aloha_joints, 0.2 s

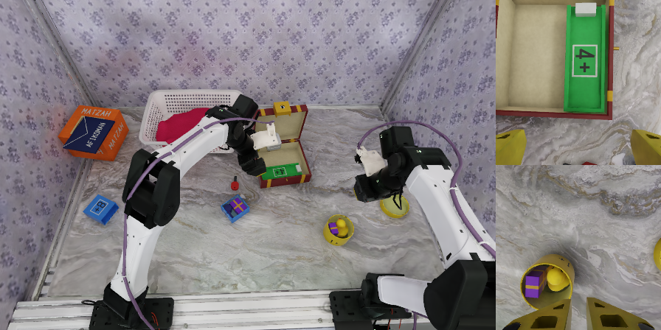R joints -3 72 63 -66 -5 -15, 251 -306 168, 26 6 -96, 20 -98 -1, 8. L joints -35 128 114 -53 21 43, 404 -34 121, 10 -49 -87, -99 -17 -2, 69. Camera -122 35 848, 57 -4 -82, -4 -100 2
[-0.615, 2.236, 1.984, -0.926, 0.363, 0.751, 0.75, -0.053, 1.250, 1.091, -1.150, -0.082, -0.261, 0.09]

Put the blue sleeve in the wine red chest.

[-0.607, 2.234, 2.002, -0.980, 0.384, 0.792, 0.75, -0.053, 1.250, 1.091, -1.150, -0.082, -0.261, 0.08]
